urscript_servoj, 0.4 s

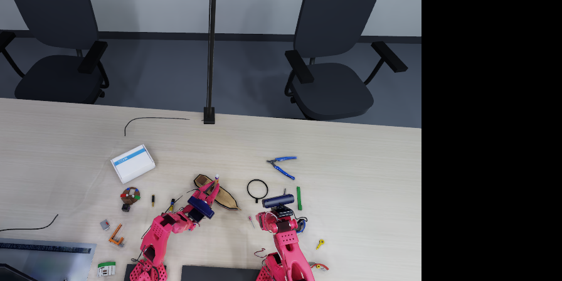R joints -15 -54 50 67 91, 158 -146 95, 46 11 -88, 23 -97 0, 18. L joints 37 30 39 -70 -88, 253 -5 88, 81 -58 2, 58 81 0, 9. Camera -105 24 878, 57 0 -82, 4 -100 3
servoj([-0.2551, -0.9503, 0.8641, 1.1626, 1.5936]) # right
rq_move(214) # right
servoj([0.6438, 0.5242, 0.6793, -1.2241, -1.5356]) # left
rq_move(235) # left

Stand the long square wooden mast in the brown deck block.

rq_move(215) # right
servoj([0.6483, 0.6128, 0.6484, -1.2793, -1.5288]) # left
rq_move(255) # left
